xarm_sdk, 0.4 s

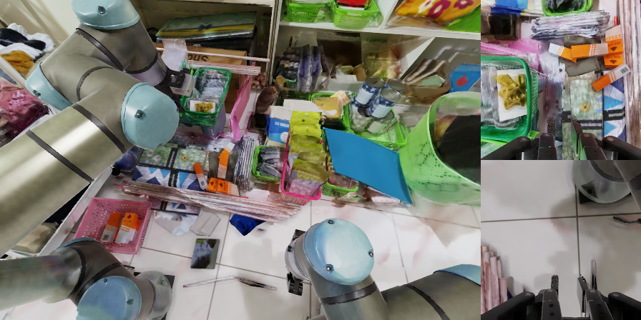R 125 -117 176, 1 0 -100, -99 17 -1, 24. L 480 224 336, 26 -1 -97, -96 13 -26, 21. Camera 81 -1 757, 51 6 -86, 8 -100 -2
right.set_servo_cartesian([124.8, -117.1, 175.8, -179.6, 0.1, -99.8])
right.set_gripper_position(234)
left.set_servo_cartesian([479.8, 223.6, 335.9, -165.2, 1.1, -97.5])
left.set_gripper_position(202)

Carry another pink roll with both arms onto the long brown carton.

right.set_servo_cartesian([172.6, -102.4, 159.9, -173.3, 2.8, -99.1])
right.set_gripper_position(229)
left.set_servo_cartesian([373.2, 259.9, 270.9, -165.1, 4.1, -97.3])
left.set_gripper_position(206)
